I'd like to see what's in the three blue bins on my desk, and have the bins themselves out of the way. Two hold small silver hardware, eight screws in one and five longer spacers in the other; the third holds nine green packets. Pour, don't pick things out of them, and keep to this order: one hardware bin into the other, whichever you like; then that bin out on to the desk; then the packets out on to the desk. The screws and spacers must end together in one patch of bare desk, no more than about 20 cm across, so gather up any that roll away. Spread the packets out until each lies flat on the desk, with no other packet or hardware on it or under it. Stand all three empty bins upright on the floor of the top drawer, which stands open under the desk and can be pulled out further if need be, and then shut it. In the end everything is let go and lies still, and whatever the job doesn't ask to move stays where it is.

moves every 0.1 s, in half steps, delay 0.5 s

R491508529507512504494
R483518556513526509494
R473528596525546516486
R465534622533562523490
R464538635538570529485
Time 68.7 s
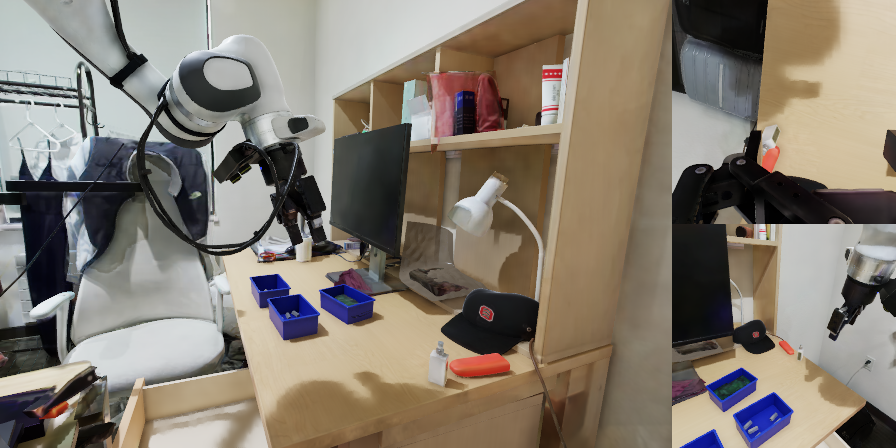C509 R495534386533594492451525584088e380430333

R465538639540574535492
R467540636541574539487
R469540638539574542493
R470540640538574544489
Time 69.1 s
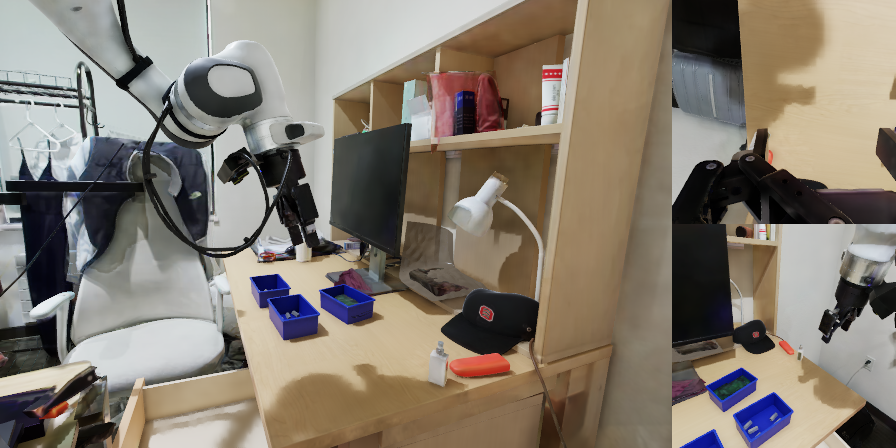C509 R492536395529596496463515591076e383430334

R471540644536572544494
R472542648535570547490
R474544649533570547495
R475548651530568552492
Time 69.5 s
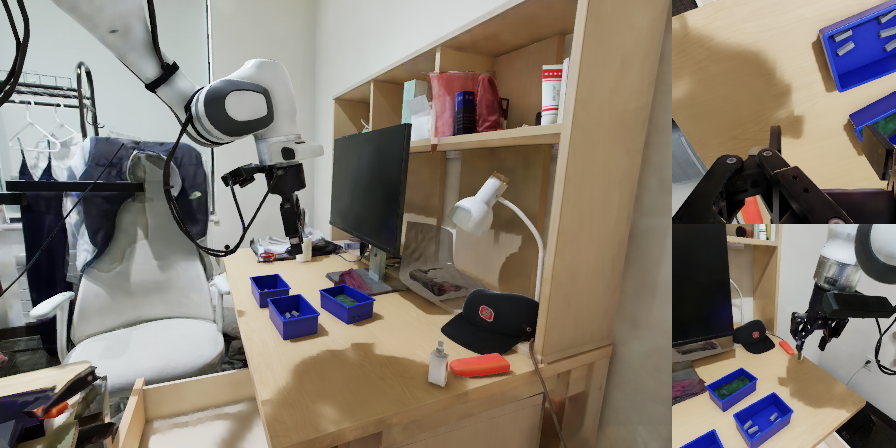C509 R487541413516598508492493599062e390430340

R477550652528566553500
R477556654526562555495
R478558656525560558500
R480568656521558559500
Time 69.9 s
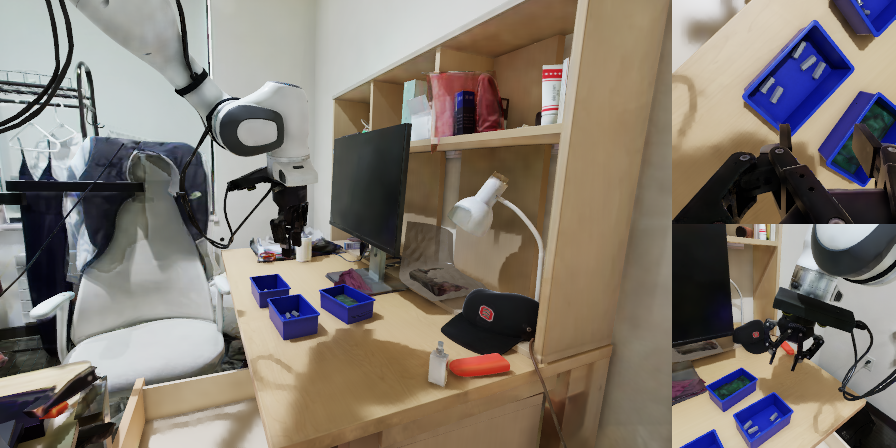C509 R480547433500597525531477592050e400432346

R482574655519556559500
R488582631515546550500
R494588607510536539500
R503564569506524525500
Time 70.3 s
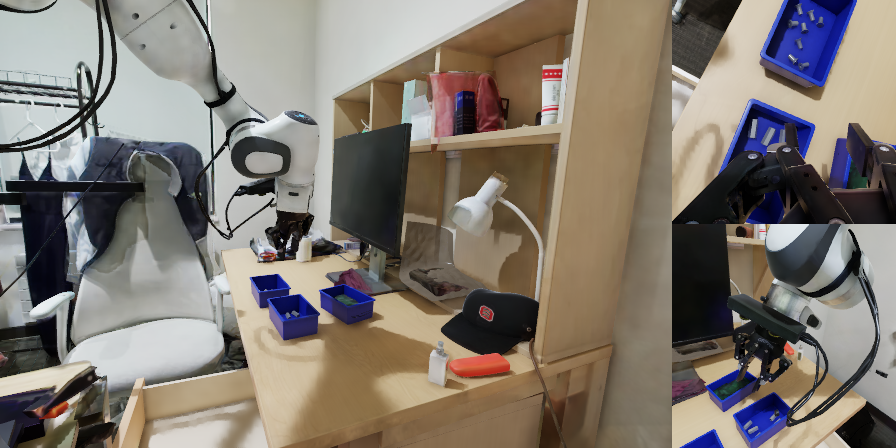C509 R474555457484588544568478570041e412438357

R508536541503516514500
R510508524502510508500
R508492516501508504500
R505486511501506504500
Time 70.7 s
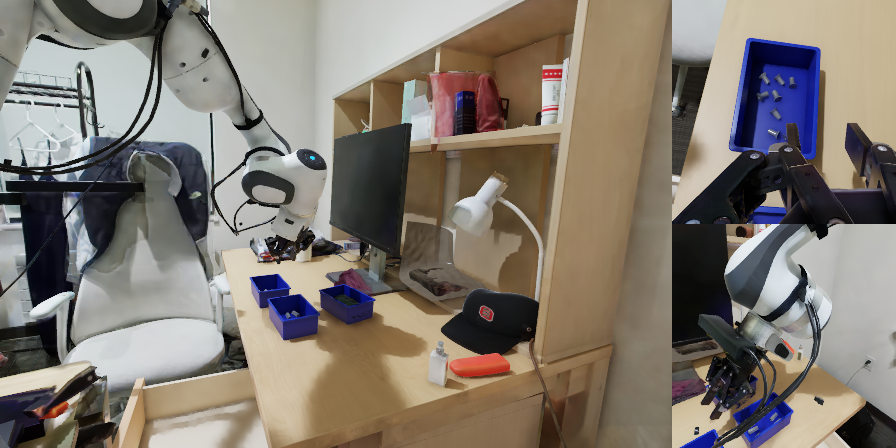C509 R469566476473578557587494549040e423447366

R500490508501506504500
R499494504
R498498500
hold
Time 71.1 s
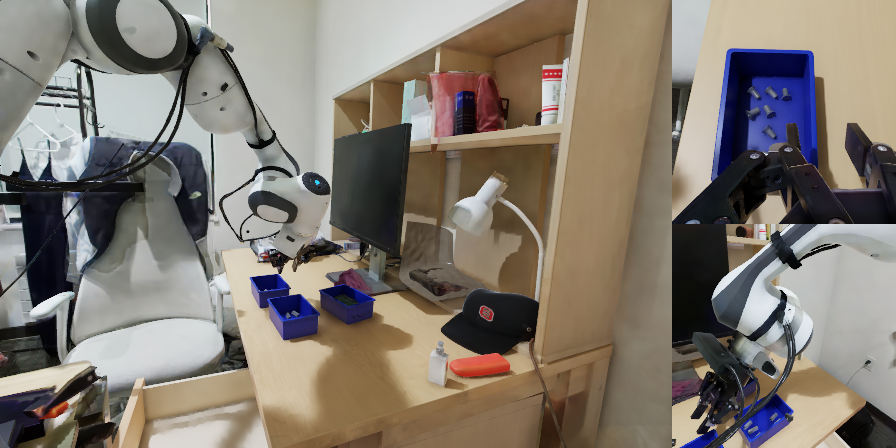C509 R469573482471575559590499544040e429454371

hold
hold
R497522503
R492542508
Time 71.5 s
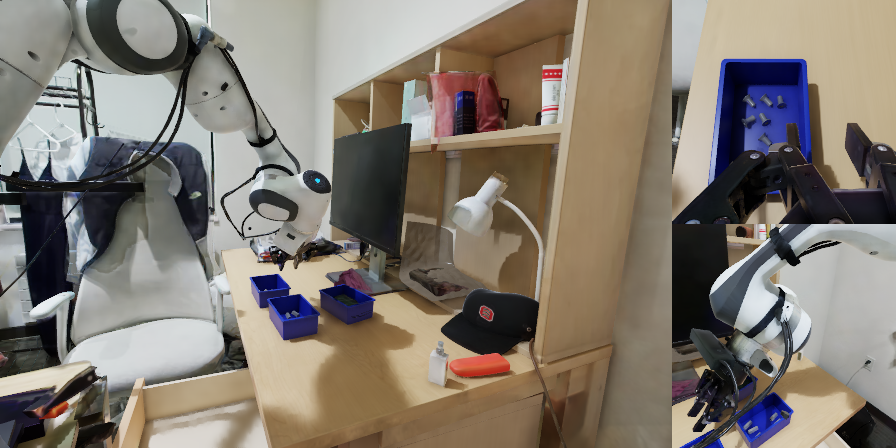C509 R470572483472574561591500542040e429454371

R489564513
R487580516
R492584517
R498580517503496497500
R502568516503494495500
R506556515503494495500
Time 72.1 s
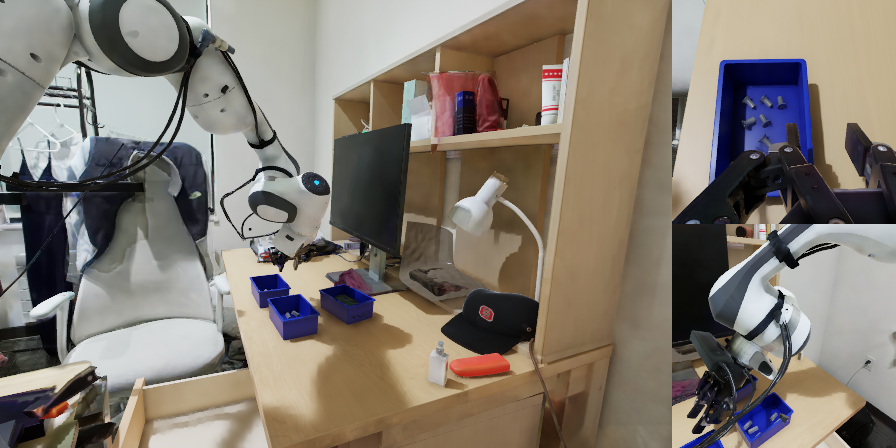C509 R469574484472574561592502540040e430455372

R506536515503496495460
R505520513503496495460
R505510511503496495463
R502506510503496495473
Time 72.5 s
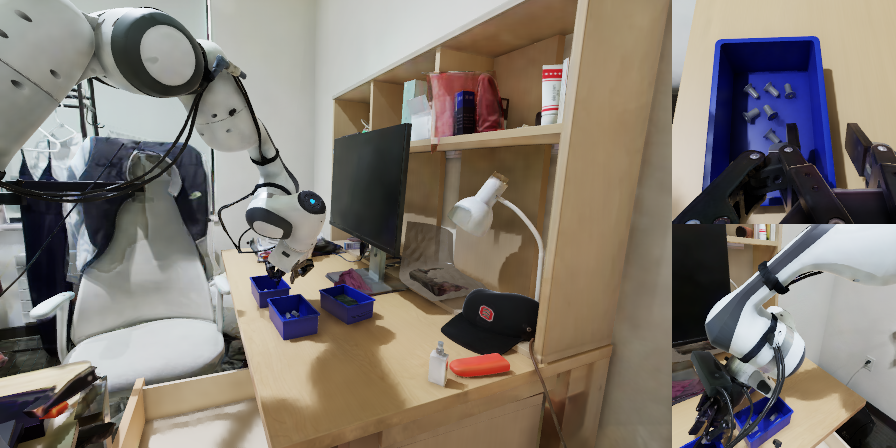C509 R467585485472575560592503540040e433460375

R502506508503496497482
R501506506503496497491
R500502502501496498500
R500498500
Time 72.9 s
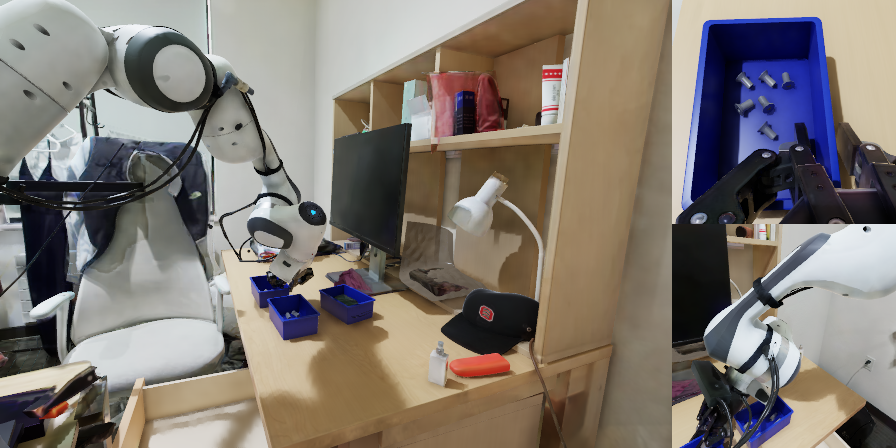C509 R467590485472575560592503540023e435464377

hold
hold
hold
hold
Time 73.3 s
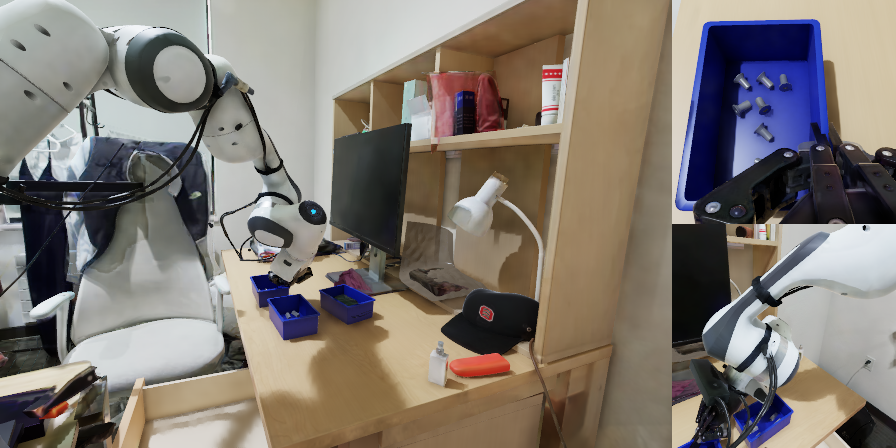C509 R468589486472574561592502540004e435464377

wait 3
R499500496
R499500496
R499500496
R499500496
R499500496
R499500494
R499478494
R499458494
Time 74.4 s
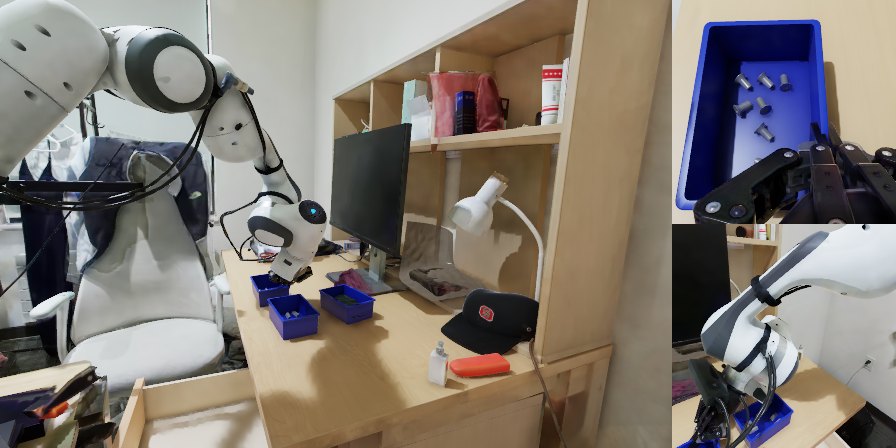C509 R468589487472574561591501541004e435464377

R499422494500498498496
R493390496500496500496
R482374478495476497496
R472372456490456492496
R468392440488440486496
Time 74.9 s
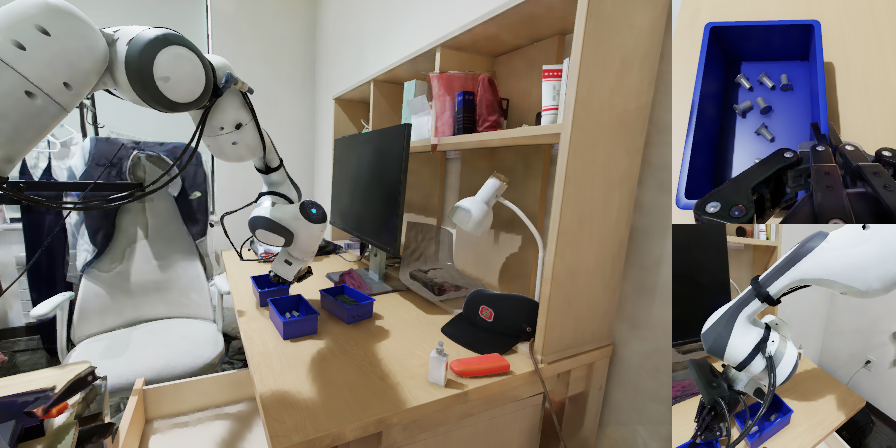C509 R468589487472574561591500542004e435464377

R469410434488434485496
R470428440491428482497
R475438449495424479497
R479446458500420477496
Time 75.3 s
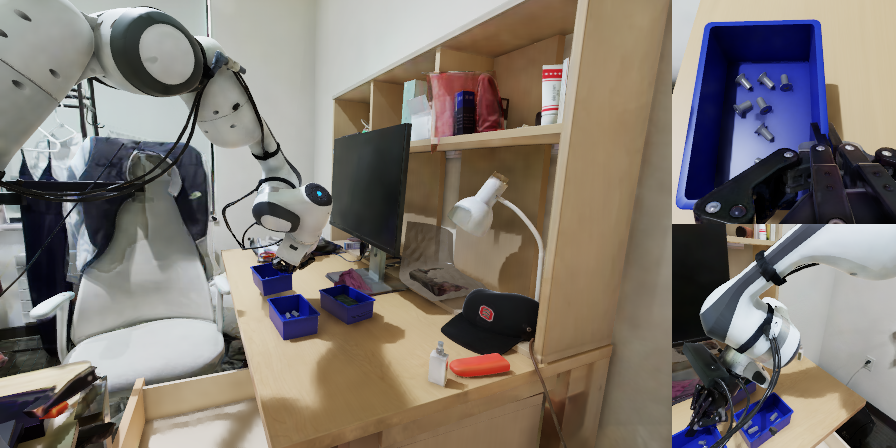C509 R469580487470575560588497547004e432460375

R482448463503418479497
R486450470507416478497
R489450474509416477497
R489452480513414478497
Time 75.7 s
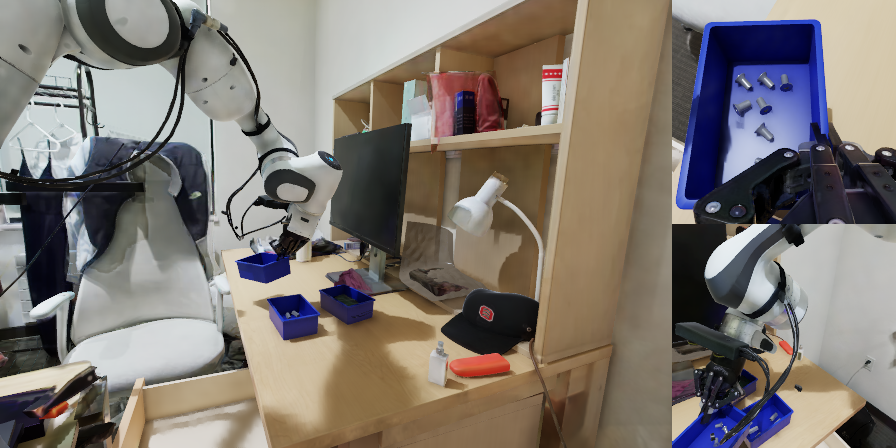C509 R465565476458582539562494578004e427452370

R488454485515414480497
R489456488518412481497
R490458492520410482497
R492460494523410484497
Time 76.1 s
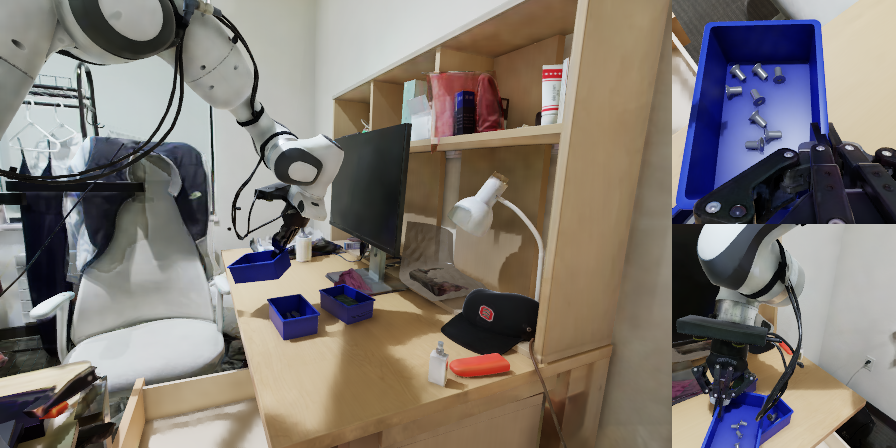C509 R463560468456587520522489597004e426451369

R493460498526408487497
R496462499528408489497
R496464499529408493497
R498466500530408495497
